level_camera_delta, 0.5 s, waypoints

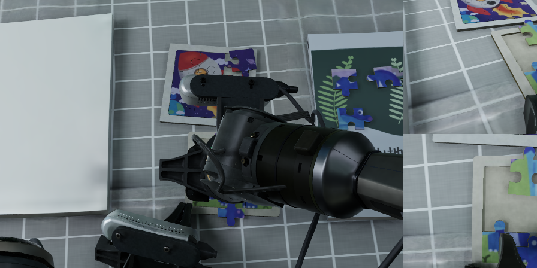R 17 671 271, -4 95 30, 100 5 -3, 34. L -30 698 235, 23 42 88, 96 1 -26, 0. Camera 711, -1 90 43, 100 2 0

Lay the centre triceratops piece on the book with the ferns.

R508523495496501495482 L500500500500500500500
